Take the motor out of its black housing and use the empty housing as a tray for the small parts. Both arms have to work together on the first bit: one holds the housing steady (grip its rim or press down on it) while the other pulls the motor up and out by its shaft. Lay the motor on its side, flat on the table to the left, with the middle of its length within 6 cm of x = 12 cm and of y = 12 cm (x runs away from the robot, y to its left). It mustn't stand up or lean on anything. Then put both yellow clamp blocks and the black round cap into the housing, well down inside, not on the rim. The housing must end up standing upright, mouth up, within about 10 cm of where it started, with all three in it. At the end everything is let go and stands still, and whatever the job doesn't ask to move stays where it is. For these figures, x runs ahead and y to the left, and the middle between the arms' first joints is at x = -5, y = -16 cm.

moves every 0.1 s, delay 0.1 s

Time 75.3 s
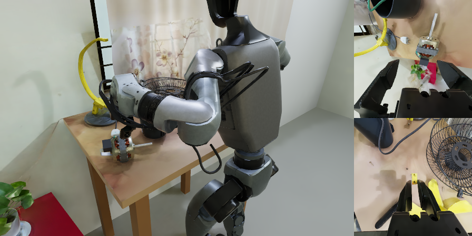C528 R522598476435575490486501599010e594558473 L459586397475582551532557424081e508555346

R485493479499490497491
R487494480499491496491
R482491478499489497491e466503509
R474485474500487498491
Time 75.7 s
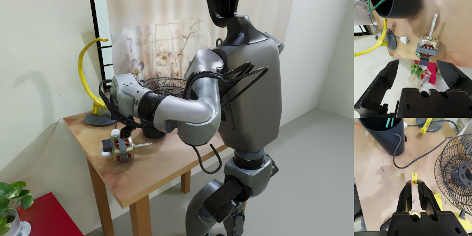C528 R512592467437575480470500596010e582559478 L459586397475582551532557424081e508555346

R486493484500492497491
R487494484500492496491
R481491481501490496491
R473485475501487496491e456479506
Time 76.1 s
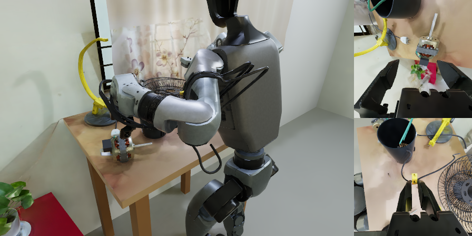C528 R505587460440576473459500591010e570559481 L459586397475582551532557424081e508555346

R485494484501492496491e474480504
R485496483503492493491
R480494478506489490491
R482495483506491491491
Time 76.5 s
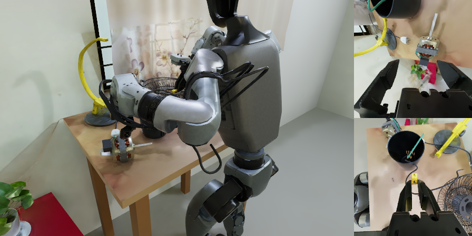C528 R497583453448579468447500585010e557552482 L459586397475582551532557424081e508555346

R488501488508493488491
R487502490511494486491e465466484
R482499487515492485491e458456475
R484502488514493483491
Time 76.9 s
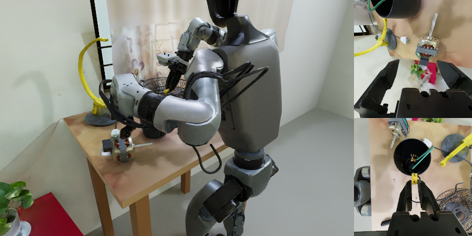C528 R492581447460587470438498578010e544543478 L459586397475582551532557424081e508555346

R484503485512493483491
R483501492513495486491
R487501499510498490491
R489500502509498493491
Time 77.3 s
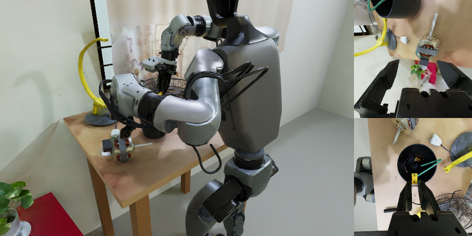C528 R486581440482597481429500570010e529530464 L459586397475582551532557424081e508555346

R490499500508498493491
R489497499509497494491
R489497502508499496491
R491497504507500497491
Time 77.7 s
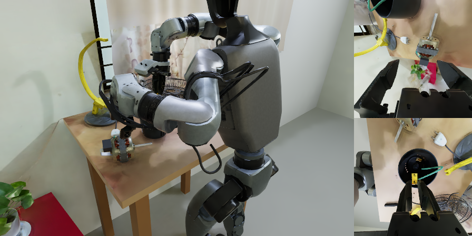C528 R483581438492599488425502566010e525527454 L459586397475582551532557424081e508555346

R491496504506500498491
R491496503507499497491
R491496503507499497491
R492495506507500499491
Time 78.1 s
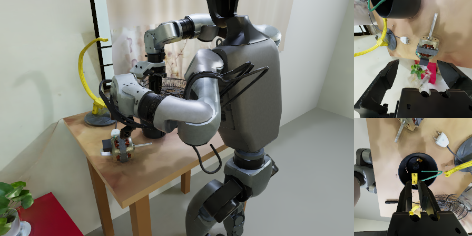C528 R481581436497600491424504564010e523527447 L459586397475582551532557424081e508555346

R493494510505502501491
R496495509504501502491
R496496507504501502491
R497497507504501502491
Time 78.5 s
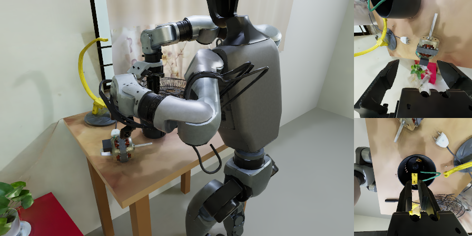C528 R480581435500600493423504563010e522528442 L459586397475582551532557424081e508555346

R497497506504501502491
R497496507503501502491
R497496507503502501491
R497496506503502502491
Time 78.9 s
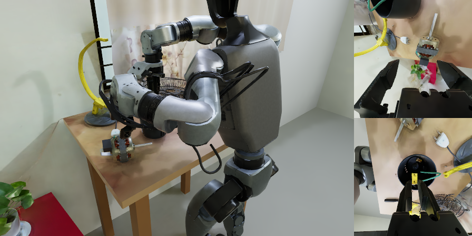C528 R480581435500600493422504563010e522528443 L459586397475582551532557424081e508555346

R497497506503501502491
R497496507504501502491
R498497506503501501491
R498497506503502501491
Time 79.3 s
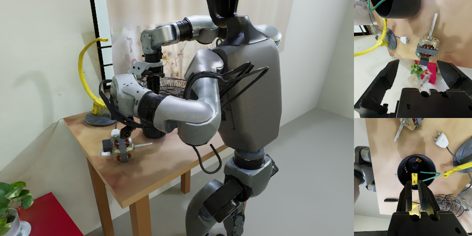C528 R480581435500600493422504563010e522528443 L459586397475582551532557424081e508555346

R497497507503502501491
R496507507503502502491
R496517507504502502491
R495529507504501502491
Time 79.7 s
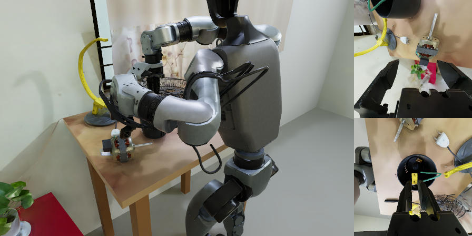C528 R480582435500600493423505563010e522529443 L459586397475582551532557424081e508555346

R495534507504501501491
R493529510504501502491
R492523511505502503491
R493519511505501503491
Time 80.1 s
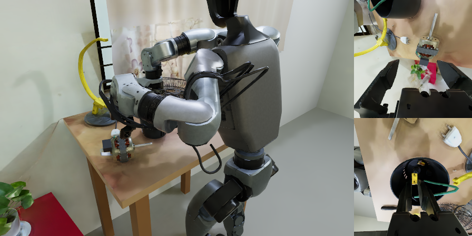C528 R480595435501600492423506563010e521538441 L459586397475582551532557424081e508555346

R494517510505501502491
R494513511505501502491
R495509510505501502491
R495505511505501503491
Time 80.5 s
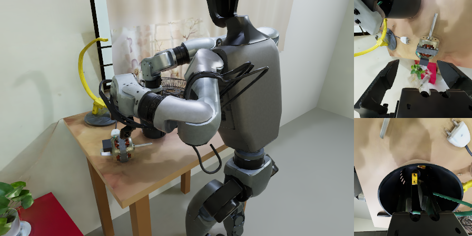C528 R479602435500600492423505564010e521543438 L459586397475582551532557424081e508555346

R496503510505500502491
R497504508505500502491
R496504509505500502491
R496505508505500501491
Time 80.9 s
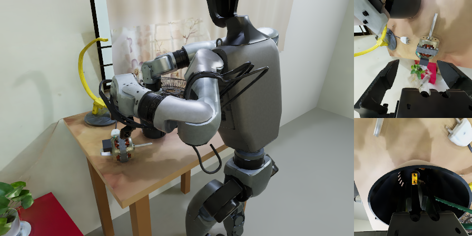C528 R479605435499600492423505564010e521546437 L459586397475582551532557424081e508555346

R496505509505500501491
R496502510505501501491
R495498511505500501491
R496497508505500501491
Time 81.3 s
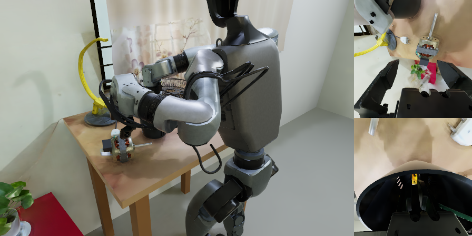C528 R479607435498600492424504564010e522548435 L459586397475582551532557424081e508555346

R497497507505500501525
R497497508505500500525
R497497507505500500518
R497497507505500500500
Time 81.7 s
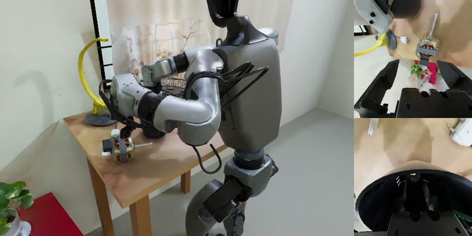C528 R479607435498600492423504564031e522548434 L459586397475582551532557424081e508555346

R497498506504500500500
R498498504
R499499502
hold
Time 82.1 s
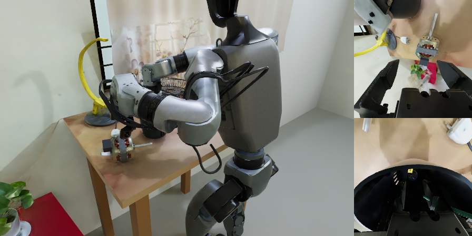C528 R478607437497600495423501564034e522548434 L459586397475582551532557424081e508555346

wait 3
R501489500500500500500
R502478499
R504461497
R509451492497499499500e499454531
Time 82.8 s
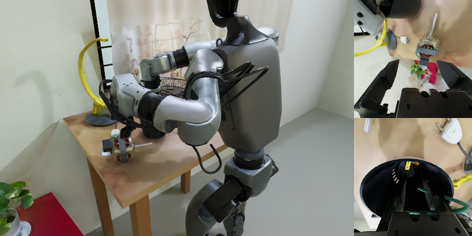C528 R477602438497600498423499564034e521545435 L459586397475582551532557424081e508555346

R516447495497499498540
R520450499496498498540
R520461504496499498534
R518471503496498498515
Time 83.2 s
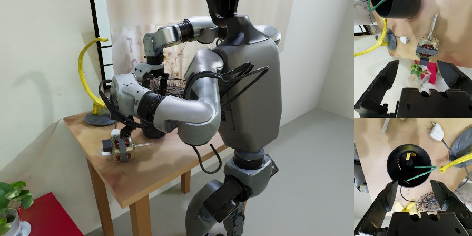C528 R481582442496600499424497565072e523528447 L459586397475582551532557424081e508555346

R511485499497498498505
R505493496497499499500
R502498494
R501498495
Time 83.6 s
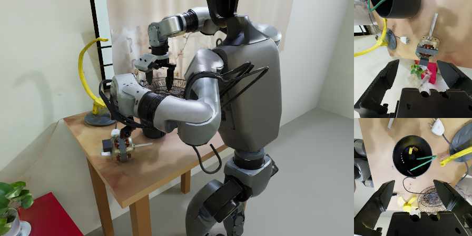C528 R484577444498600498424499565081e525523451 L459586397475582551532557424081e508555346

R500498495
R499498496
R499498496
R500498496
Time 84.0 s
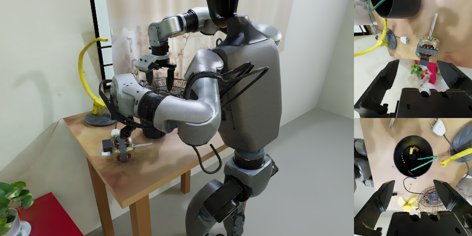C528 R485577443498600498423500564081e525523451 L459586397475582551532557424081e508555346

R500498496
R500498496
R499498496
R499498496
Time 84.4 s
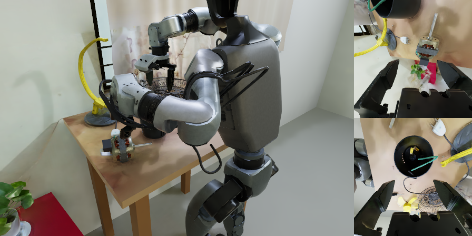C528 R485577443498600498423500564081e525523451 L459586397475582551532557424081e508555346

R499498496
R499498497
R499498497
R499498496
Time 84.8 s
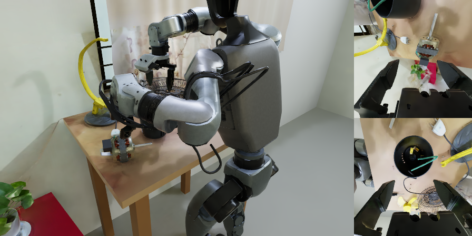C528 R485577443498600498423500564081e525523451 L459586397475582551532557424081e508555346

R499498497
R499498497
R500498497
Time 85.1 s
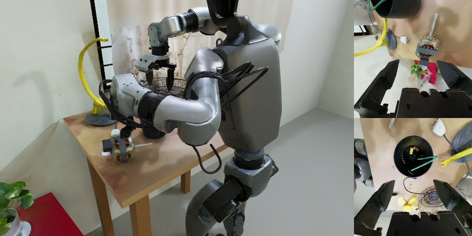C528 R485577443498600498423500564081e525523451 L459586397475582551532557424081e508555346

R500498497
R500498496
R500498496
R499498496
done
